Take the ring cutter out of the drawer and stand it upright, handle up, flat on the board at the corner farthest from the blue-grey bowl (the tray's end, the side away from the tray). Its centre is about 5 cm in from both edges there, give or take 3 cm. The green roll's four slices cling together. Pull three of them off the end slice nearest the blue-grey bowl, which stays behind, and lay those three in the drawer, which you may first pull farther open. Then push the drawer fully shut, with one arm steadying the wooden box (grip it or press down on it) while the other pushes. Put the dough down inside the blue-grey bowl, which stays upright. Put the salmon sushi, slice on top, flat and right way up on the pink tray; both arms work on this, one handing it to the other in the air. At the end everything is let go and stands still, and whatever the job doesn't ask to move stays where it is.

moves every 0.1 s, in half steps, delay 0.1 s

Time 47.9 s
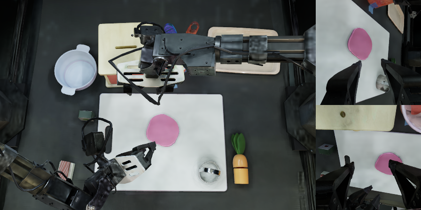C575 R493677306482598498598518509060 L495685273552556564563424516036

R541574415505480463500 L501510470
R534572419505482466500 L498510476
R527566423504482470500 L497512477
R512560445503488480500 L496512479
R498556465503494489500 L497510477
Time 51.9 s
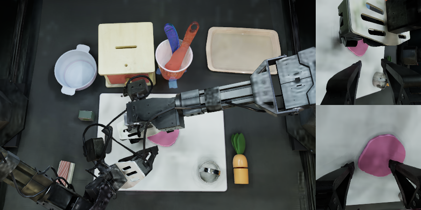C575 R499702286516599502595484526060 L497685271554553565559421516036

R500508508 L496510479
R500508508 L494512477
R500506508 L496512479
R502506510 L494512477
R500506508 L496510479
R500506508 L496510479
R502508510 L496510479
R502506510 L495510476
R501506507 L495510476
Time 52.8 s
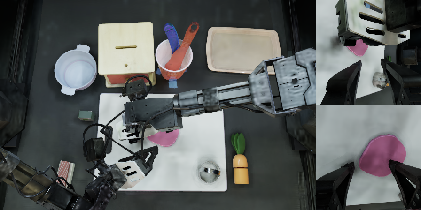C575 R498702286517599502595483526060 L497685271554553565559421516036

R501506507 L496510482
R502506510 L497508486
R502506510 L497508486
R502506510 L497508486
R502506510 L497508486
R502508510 L497506489
R502506510 L498504490
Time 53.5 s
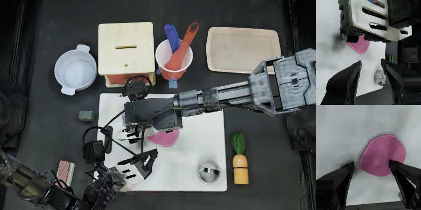C575 R498702286517599502595483526060 L496686269555554564560421515036

R501506507 L499504496
R501506507
R502506510
R502506510
R502502510
R502500510
R507498510
R511500511
R517498514
R521498515
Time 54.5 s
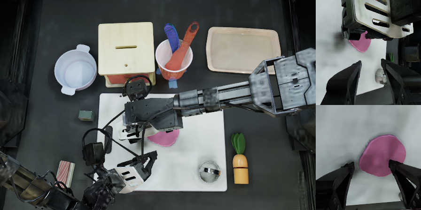C575 R498702286516599502595484526060 L496686268555554564560422514036

R523500517
R521500515
R519504515500500503500
R517508517499500504500
R517514517499500504500
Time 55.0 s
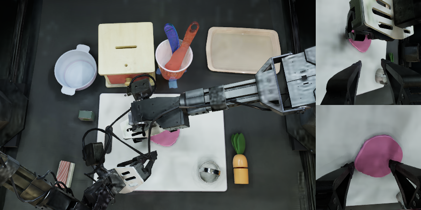C575 R501702286514599502596486526060 L496686268555554564560422514036

R516516515499500504500
R517516517499502504500
R519516515
R517516514
R519516515
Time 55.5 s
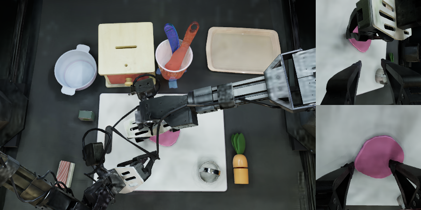C575 R501702286507600501596492526060 L496686268555554564560422514036

R516516515500502494491
R514516514500502494491
R514516514500502494492
R516516515499502493493
R516510515499502501493
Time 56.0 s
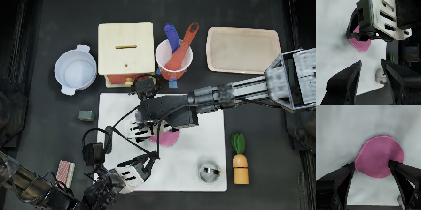C575 R501702286507600501596493526058 L496686268555554564560421514036

R516506515496500510494
R520500517493500521490
R521494515490500530504
R523490517490502533500
R524492518490502533500
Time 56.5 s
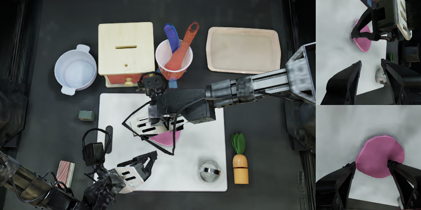C575 R502700286490599496596511526055 L496686268555554564560421514036

R524492518489502534504
R523492520491502535500
R526492519491502535500
R526492519491502535500
R526496519490504530500
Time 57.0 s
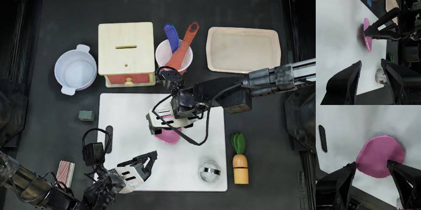C575 R504695287461591488588541525054 L496686268555554564560421514036

R523500520493504524500
R520506520496506513500
R516510518499506501500
R514512517
R513514515
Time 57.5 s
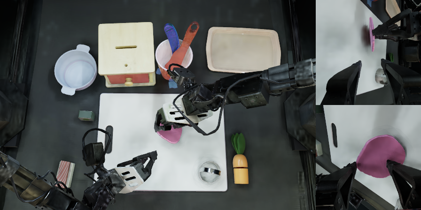C575 R505693288447583485581555522052 L496686268555554564560421514036

R513514515
R513514515
R513514515
R513514515
R513514515
R513514515 L506504508
R513514515 L511506514500498500500
R511512514 L523514528
R511512514 L532522542499496499500
R511512514 L537524548497494500500
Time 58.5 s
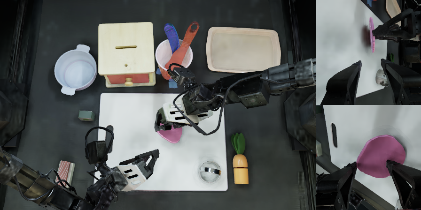C575 R506693288447584485581555521052 L498688270555554564560422515036

R511512514 L536524546
R511512514 L526514531
R510512513 L521514524500498500495
R510512513 L519514521
R510512513 L517512520
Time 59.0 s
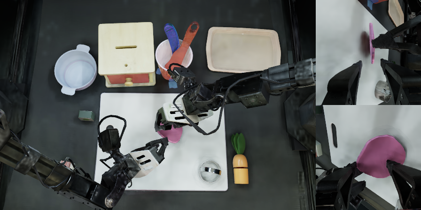C575 R506693288447584485581555521051 L503692278552555565560422517033

R510512513 L517510520
R510512513 L516510518
R510512513 L513510515
R510512513 L513508515
R510512513 L513506515499500499495
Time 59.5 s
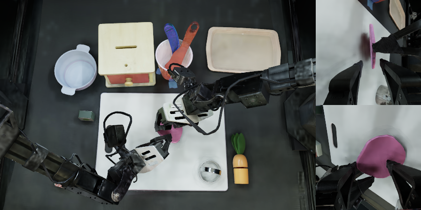C575 R506693288447584485581555521051 L506695281552555565560422517031

R510512513 L511508514499500499495
R510512513 L509506511
R510512513 L506502508
R510512513 L504500504500500500473
R510512513 L504500504500500500473
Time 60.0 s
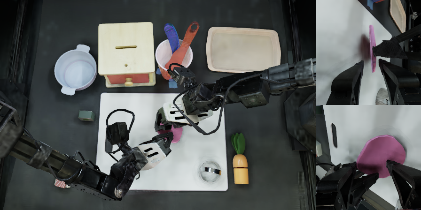C575 R506693288447584485581555521051 L507696282553555565560422517020

R510512513 L504500504500500500486
R510512513 L500506503500500500495
R511512511 L500506503500500500495
R511512511 L500504503500498500495
R510512510 L499504504
